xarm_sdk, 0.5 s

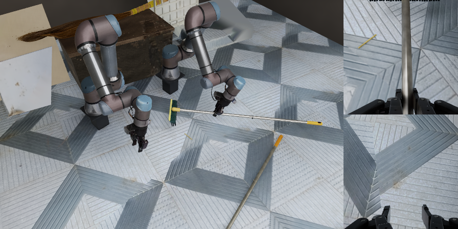R 505 -299 235, 0 -22 -97, -100 0 0, 54. L 493 318 114, -25 -29 -92, -74 67 0, 20. Camera 1359 -717 1405, -56 43 -70, 61 79 0
right.set_servo_cartesian([504.9, -299.1, 234.9, -180.0, -12.9, -90.2])
right.set_gripper_position(521)
left.set_servo_cartesian([492.6, 318.4, 113.6, -179.9, -22.5, -132.1])
left.set_gripper_position(190)

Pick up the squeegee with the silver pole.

right.set_servo_cartesian([498.6, -166.6, 235.5, -180.0, -12.1, -91.4])
right.set_gripper_position(527)
left.set_servo_cartesian([482.0, 445.9, 92.9, -179.7, -23.0, -95.0])
left.set_gripper_position(3)
